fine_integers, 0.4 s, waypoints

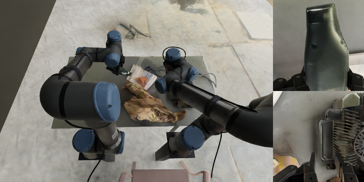R 374 -243 139, 0 -20 -98, -1 -98 20, 34. L 485 122 151, -1 0 -100, 88 -48 -1, 57. Camera -147 30 993, 49 -3 -87, -2 -100 2
37436,-24289,13883,29362,-180,29,3400,48506,12226,15073,-26990,-16002,55,5715

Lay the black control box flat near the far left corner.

37376,-24140,11288,29306,-84,3,3377,51685,26971,14981,-24704,-19354,64,1634
